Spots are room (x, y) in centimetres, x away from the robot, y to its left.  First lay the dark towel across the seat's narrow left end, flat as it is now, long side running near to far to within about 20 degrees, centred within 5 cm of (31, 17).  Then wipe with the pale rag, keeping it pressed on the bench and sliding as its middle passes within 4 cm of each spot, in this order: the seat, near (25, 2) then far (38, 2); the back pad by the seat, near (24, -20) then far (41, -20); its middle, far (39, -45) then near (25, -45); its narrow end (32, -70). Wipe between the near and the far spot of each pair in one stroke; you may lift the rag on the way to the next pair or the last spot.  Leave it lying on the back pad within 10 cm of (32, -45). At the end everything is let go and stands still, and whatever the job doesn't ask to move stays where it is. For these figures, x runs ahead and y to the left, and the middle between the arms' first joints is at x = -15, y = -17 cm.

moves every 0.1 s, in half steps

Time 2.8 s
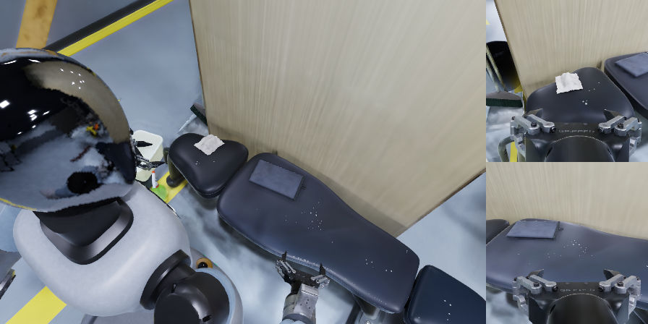C556 R539715311527557577594503466104e448677198 L415715409566557549559502419104e336682287

L511506509
L522510517499498501500
L549522539496494504500e484530570
L570532555494490506500e425496633
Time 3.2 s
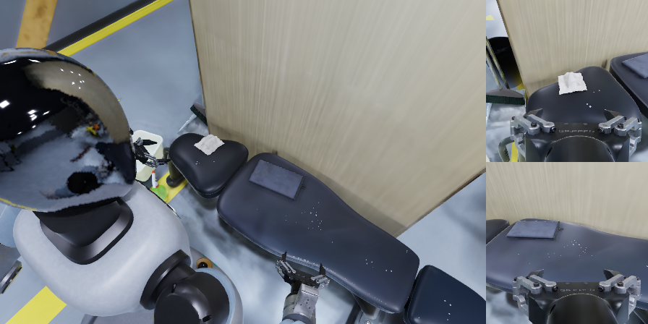C556 R539715311527557577594503466104e448677198 L421718415562559551563502422104e334684298

L591538563494492506500
L595554561490492510500
L596556566491492511500e473476740
L595552570491492511500e523498714
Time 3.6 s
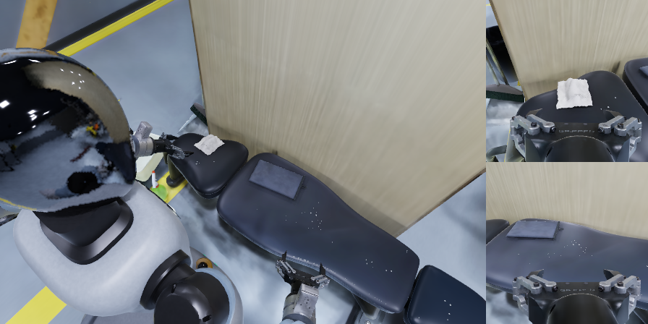C556 R539715311527557577594503466104e448677198 L439727428555566552569500427104e322680338

L588544568494492508500
L584538567496492507500
L563528548496494504500e556512596
L539516535499496504500e537500567
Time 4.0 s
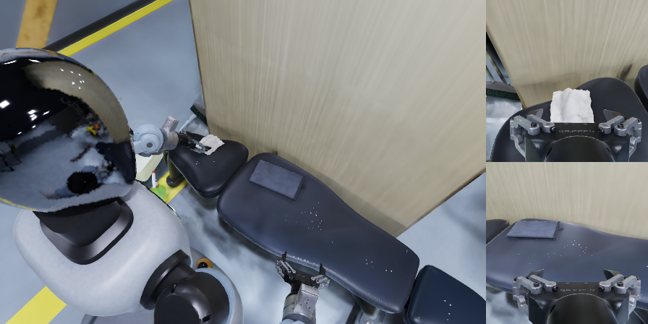C556 R539715311527557577594503466104e448677198 L453734439549570552572500431104e333684362

L517508517
L507500507
hold
hold
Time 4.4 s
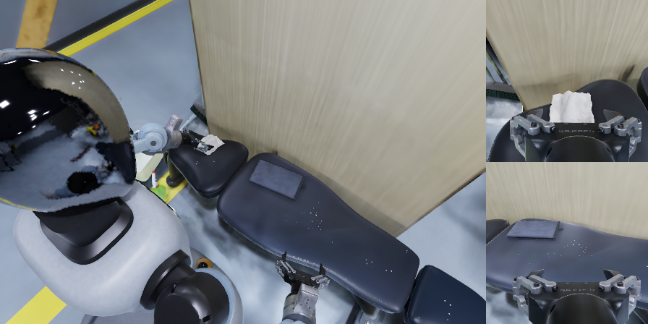C556 R539715311527557577594503466104e448677198 L455735440549570552573501431104e335684366

hold
hold
L501518504500504500460
L504534507500506500460
L503540509500504500460
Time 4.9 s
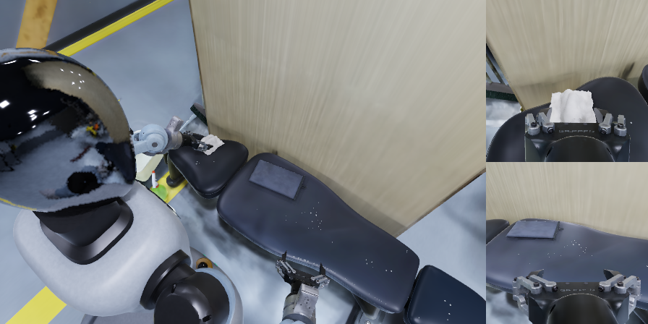C556 R539715311527557577594503466104e448677198 L455739441550570551571501430069e335683367

L504534507500504500460e495468535
L501520504500502500460e494468534
L496506504500500503460
L501500499500500500465
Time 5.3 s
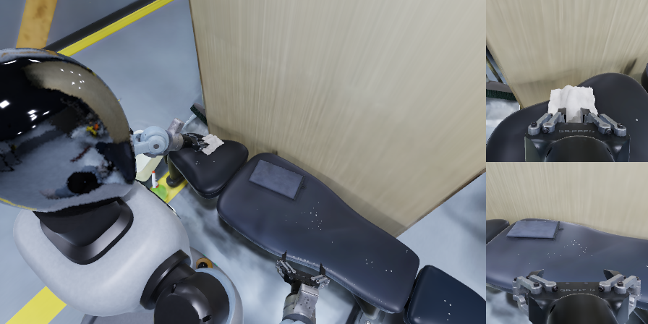C556 R539715311527557577594503466104e448677198 L455742442550570551571501429023e334679371

L503498500500500500477
L503500500500500500480
L501500499500502500480
L500488500500502500480
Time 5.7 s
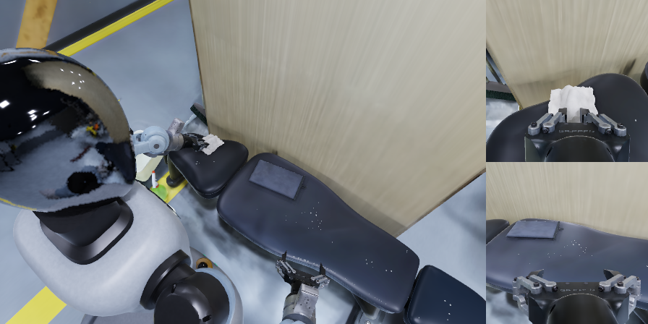C556 R539715311527557577594503466104e448677198 L456742442551570550570500429022e334679371

L500476500
L503468492500498500490
L506468486501494501490e495472527
L515478461500484500490e512496519
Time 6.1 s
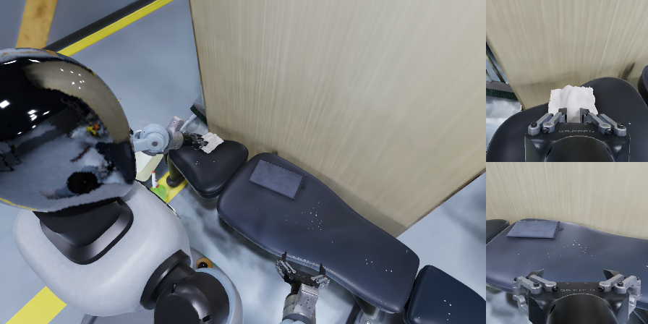C556 R539715311527557577594503466104e448677198 L455737440547571553574501432022e335678372

L521486438500476500490
L536496405496470499490
L537496395496466499490e580592465
L537498400496468499490e585580471
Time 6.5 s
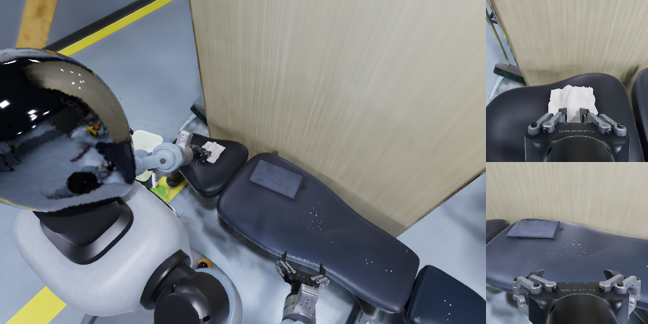C556 R539715311527557577594503466104e448677198 L459736424532572562588502452022e346691367

L534498417496472499490
L524510447497484500490
L516520468499494499490
L503528492
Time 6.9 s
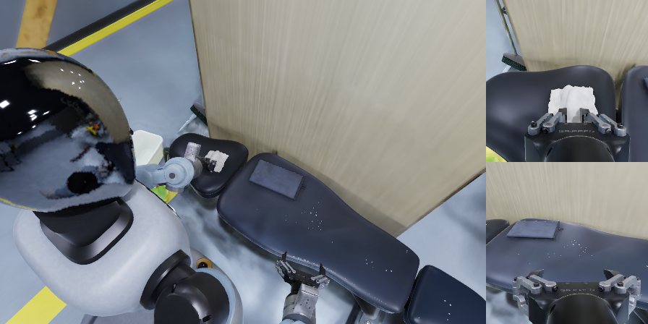C556 R539715311527557577594503466104e448677198 L464738414526572564592501461022e356700362

L502534493
L499522499
L499510499
hold
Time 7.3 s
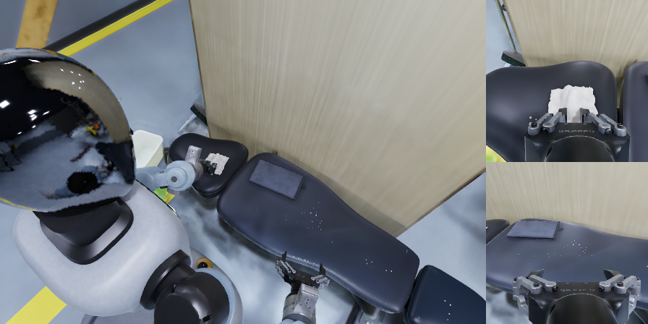C556 R539715311527557577594503466104e448677198 L464741414526572564592501462022e355700361

hold
L499502499499500501522
L499500499499500501522
L499488499497500500519
L500476500497500497505
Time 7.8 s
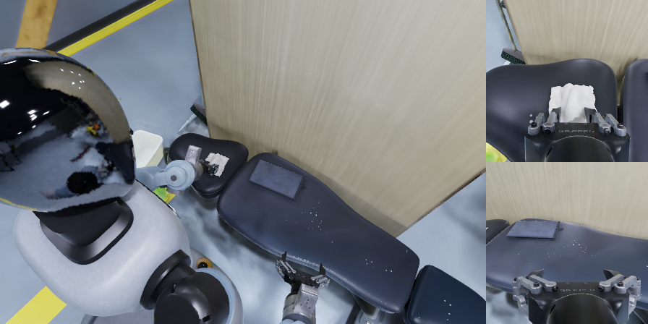C556 R539715311527557577594503466104e448677198 L463741413526573563592500462042e355700361

L503452497494502494500
L503436494490504493500
L511438495490504490500
L517454495492502491500
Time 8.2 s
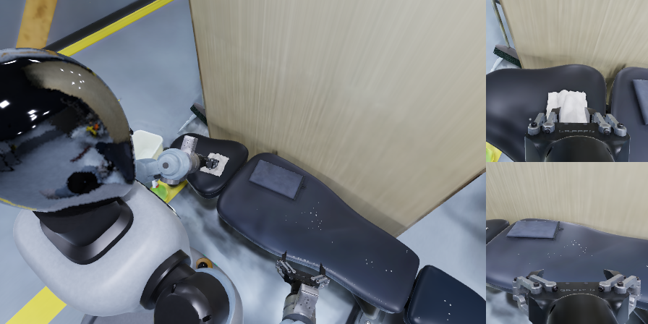C556 R539715311527557577594503466104e448677198 L465732411531576557591493460043e356699364

L536466479479506487500e513484543
L557464467469510480500e514478555
L576468463464512474500
L593486447455514471500
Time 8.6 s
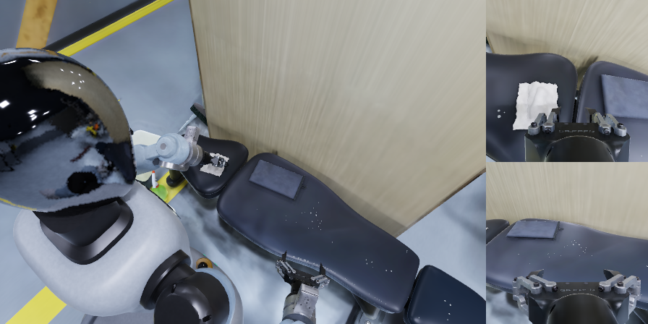C556 R539715311527557577594503466104e448677198 L478728401547582533585469457043e358697370

L583508451458512474500e514492523
L570520460464510477500e501484527
L542522474476508487500
L526516484485504493500
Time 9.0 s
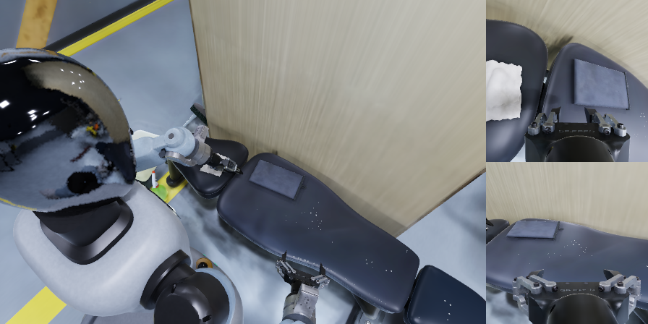C556 R539715311527557577594503466104e448677198 L490731393560580511576448462043e360696373

L513506490492502497500e498490516
L504500499e495488515
L501498504
hold
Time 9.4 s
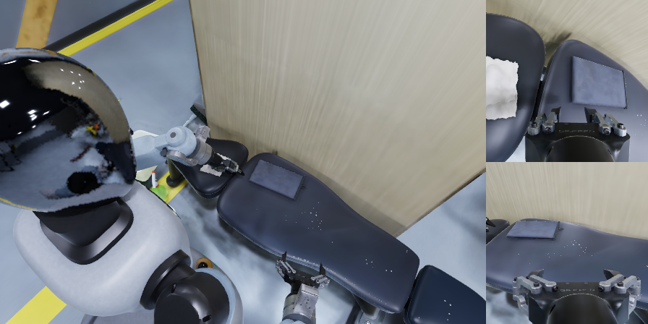C556 R539715311527557577594503466104e448677198 L491731393560579508576446463043e360695375

hold
L501496499
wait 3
L510502507499502501493
L518508516497504503493
L536520537496504507494e544484546
L550528552493506510500e565474565
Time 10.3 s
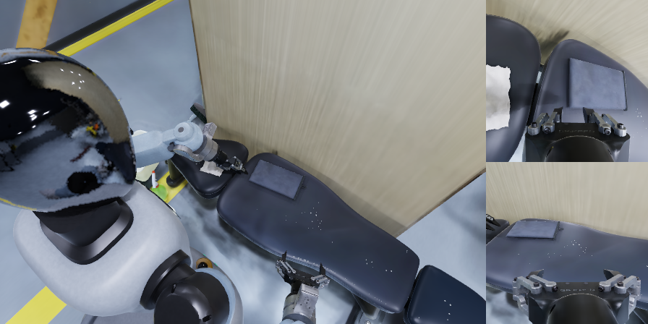C556 R539715311527557577594503466104e448677198 L497733396558581503576447462036e366694380

L558526563491508511500
L558528563493508513500
L542528546496504510500
L525528526497500506500e528468540
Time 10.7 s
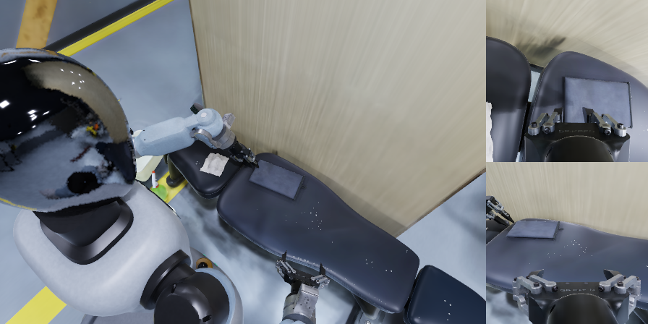C556 R539715311527557577594503466104e448677198 L507738405554584497577450460035e380691388

L513526507e505464537
L506524506
L503516500
L501508501
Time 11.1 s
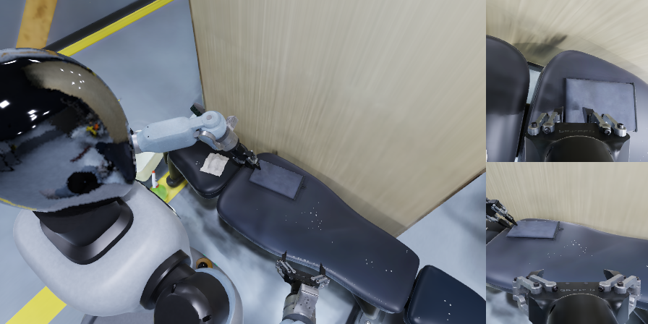C556 R539715311527557577594503466104e448677198 L508741406553585496577450460035e381687392

hold
hold
L499504501500500500495
L499508501500500500495
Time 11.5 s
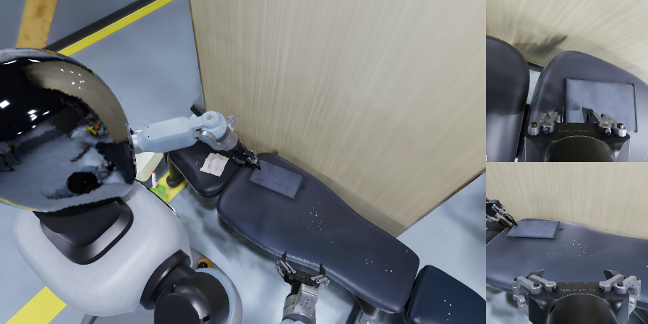C556 R539715311527557577594503466104e448677198 L509741406553585497577450460033e381687392

L499510501499500501490
L499510499499500501490e494474523
L499506499500500500490e492468527
L496506501501500501490
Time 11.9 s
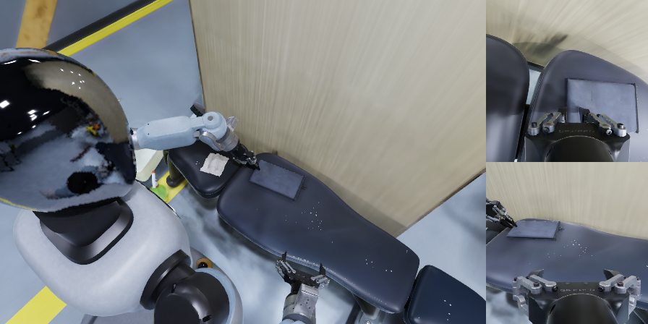C556 R539715311527557577594503466104e448677198 L509742406553585496577450461022e380684395

L497504500501500501490
L497504500500500500490
L497504500499500501492
L497504500499500501493
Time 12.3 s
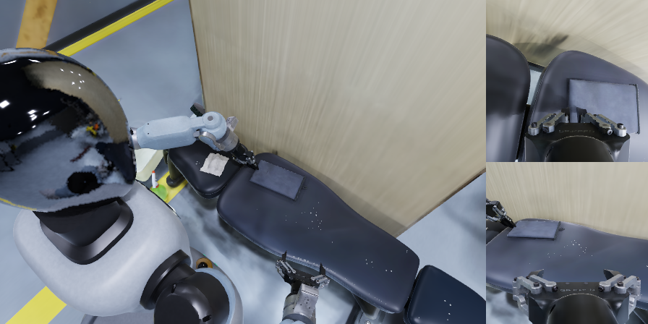C556 R539715311527557577594503466104e448677198 L509742406553585496577450461013e380683395

L497504500500500500494
L499502499500500500494
L499502499500500500495
L499502499500500500505
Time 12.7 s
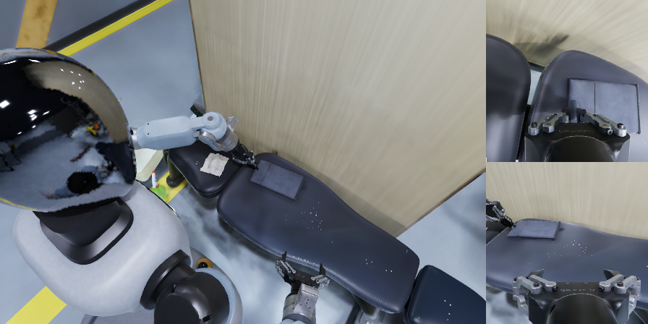C556 R539715311527557577594503466104e448677198 L509743406553585496577450461012e380683395

hold
hold
hold
hold
L501498499500500500523
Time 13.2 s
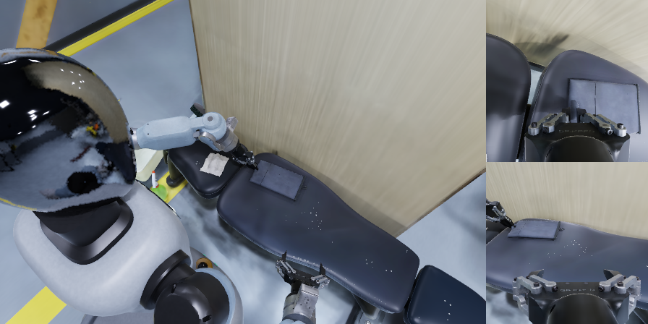C556 R539715311527557577594503466104e448677198 L508743406553585496577450461014e380683395

L501494499500500500523
L506494497500500500518
L509496497500500500505e507480519
L506498500e505480517
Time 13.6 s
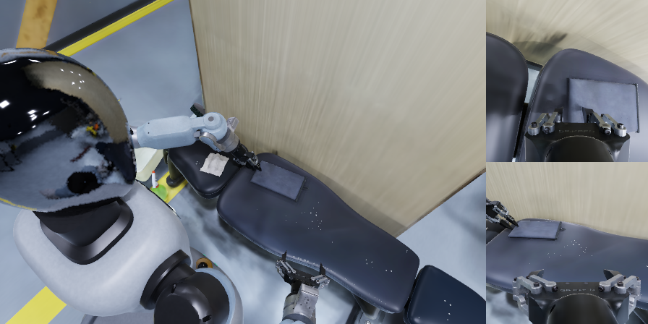C556 R539715311527557577594503466104e448677198 L509742405553585496577450461034e380682396

hold
L501498504
L501498504
L501498504
L501500504
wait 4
L500504500501500501495
L500508500501500501495
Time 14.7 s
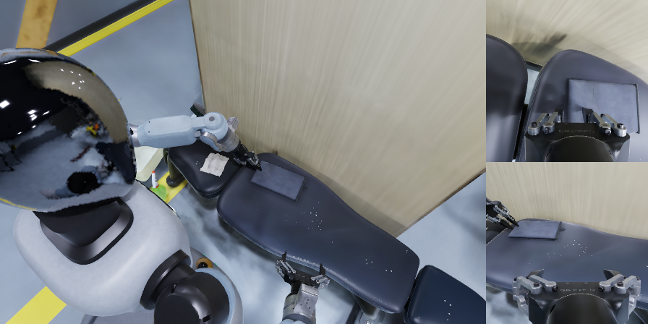C556 R539715311527557577594503466104e448677198 L510742405553585496577450460032e380681397

L500510500500500500490
L500510497500500500490e498486510
L497510497499500501490e497482514
L494508497499502501490
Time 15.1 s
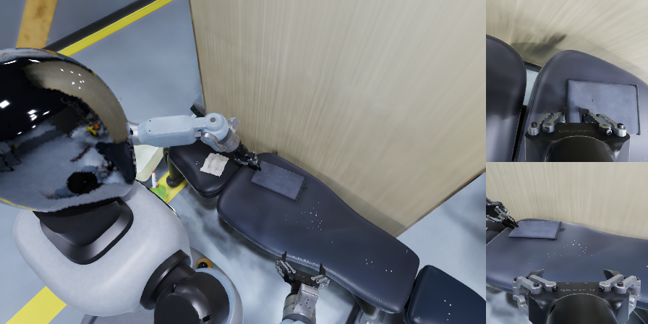C556 R539715311527557577594503466104e448677198 L510743405553584496577450461020e381679398

L496506499499500501490
L494506497500500503491
L494506497500500503492
L496504496500500500493
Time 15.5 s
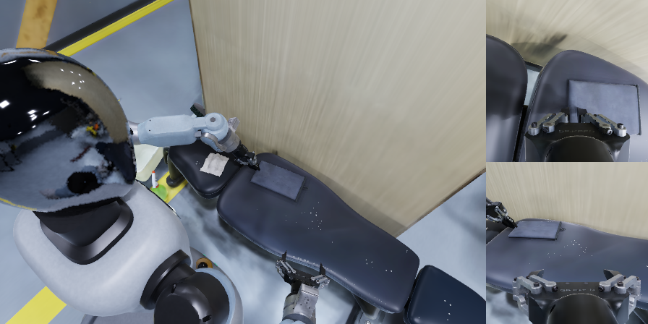C556 R539715311527557577594503466104e448677198 L510743406553585496577450461014e380679399

L497504497500500500494
L497504497499500501494
L497504497499500501495
L499502499500502500495
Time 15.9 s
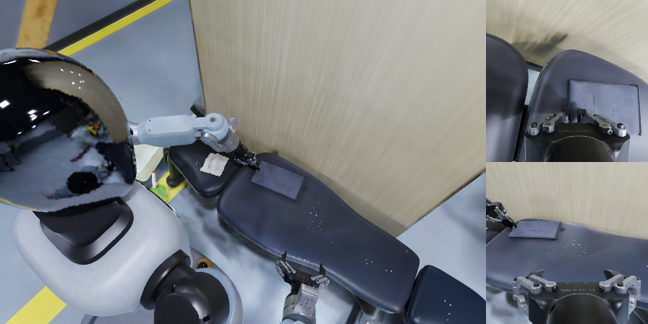C556 R539715311527557577594503466104e448677198 L510743406553585496577450461013e380679399

L499502499500502500505
hold
hold
L499488499499500499490
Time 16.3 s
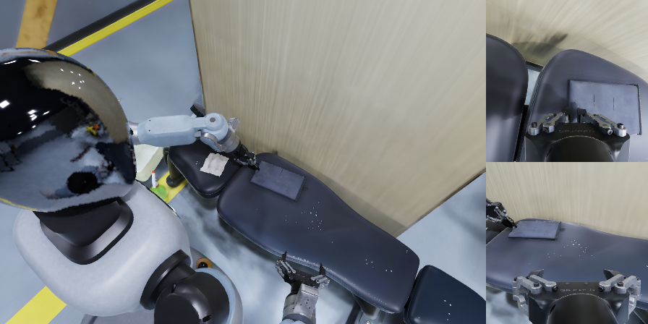C556 R539715311527557577594503466104e448677198 L510743405553585496577450461013e380678399

L500474500
L501434504499500493490
L505396511496500487490
L502360520496498482490
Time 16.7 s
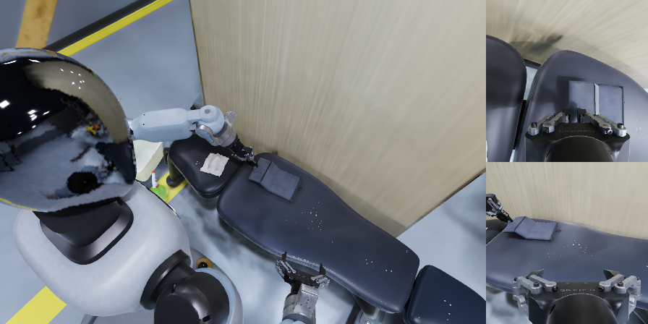C556 R539715311527557577594503466104e448677198 L508732405556583492576446463013e376675400

L495348524498496480490
L477346525498488480490
L463350525498482480490
L457366522498482480490
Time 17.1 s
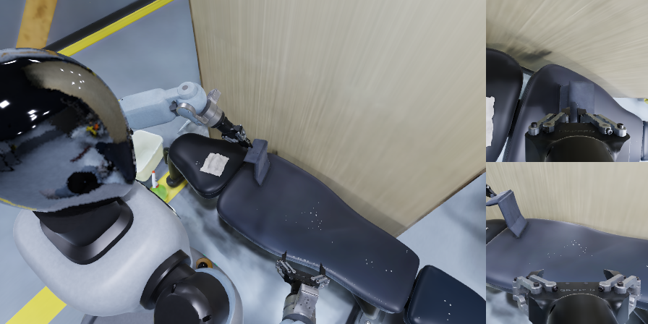C556 R539715311527557577594503466104e448677198 L501706409565576495572437472013e365668402

L461380518499484482490
L474416511499488487490e466496488
L487440507502494490490e485510487
L497466503500498494490
